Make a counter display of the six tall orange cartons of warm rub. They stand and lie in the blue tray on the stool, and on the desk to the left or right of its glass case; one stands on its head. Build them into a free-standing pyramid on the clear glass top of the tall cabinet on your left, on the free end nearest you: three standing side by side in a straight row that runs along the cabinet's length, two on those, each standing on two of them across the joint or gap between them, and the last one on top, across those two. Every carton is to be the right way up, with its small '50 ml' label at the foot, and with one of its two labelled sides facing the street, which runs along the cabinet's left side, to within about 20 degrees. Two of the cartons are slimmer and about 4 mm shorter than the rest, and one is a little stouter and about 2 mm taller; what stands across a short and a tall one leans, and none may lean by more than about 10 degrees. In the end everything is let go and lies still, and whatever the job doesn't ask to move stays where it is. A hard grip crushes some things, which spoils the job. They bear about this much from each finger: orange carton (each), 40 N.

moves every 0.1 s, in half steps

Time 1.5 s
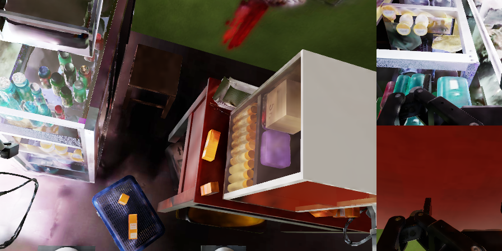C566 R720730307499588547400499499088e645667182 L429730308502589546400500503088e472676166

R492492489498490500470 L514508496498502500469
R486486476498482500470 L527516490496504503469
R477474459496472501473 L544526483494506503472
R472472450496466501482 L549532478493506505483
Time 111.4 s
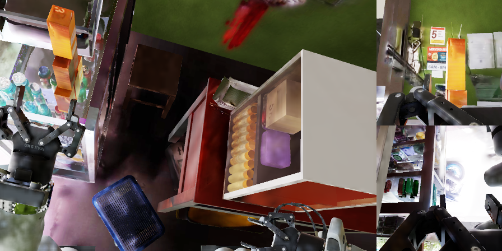C566 R587680252429564529466504406054e604711148 L475635312513449585598496483087e406723182

L498504484
L498504484
L500504490
L501502494e506498489
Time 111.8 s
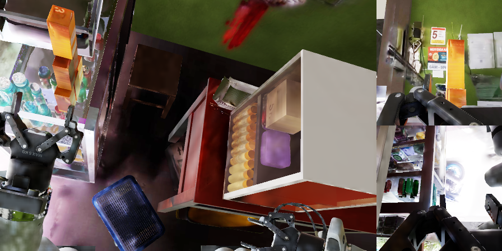C566 R587680252429564529466504406054e604711148 L474636309512449585599496483087e410722176

Le507494491
hold
hold
hold
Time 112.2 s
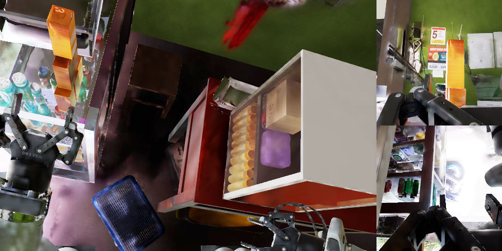C566 R587680252429564529466504406054e604711148 L474636308512449585599496483087e411722175

hold
hold
hold
hold
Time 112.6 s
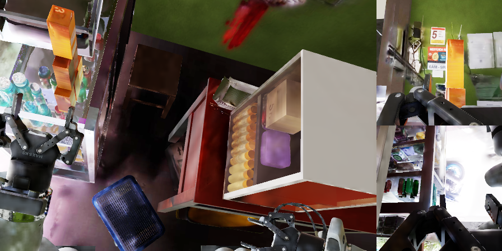C566 R587680252429564529466504406054e604711148 L474636309512449585598496483087e411722175

hold
hold
hold
hold
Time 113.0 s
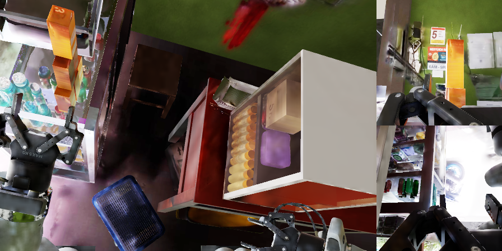C566 R587680252429564529466504406054e604711148 L474636309512449585598496483087e411722175

hold
hold
hold
hold
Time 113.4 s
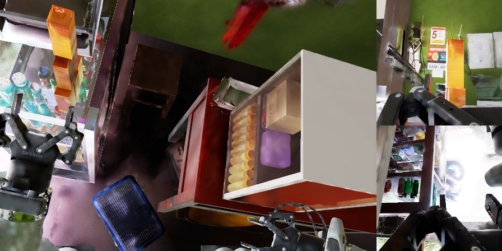C566 R587680252429564529466504406054e604711148 L474636309512449585598496483087e411722175

done
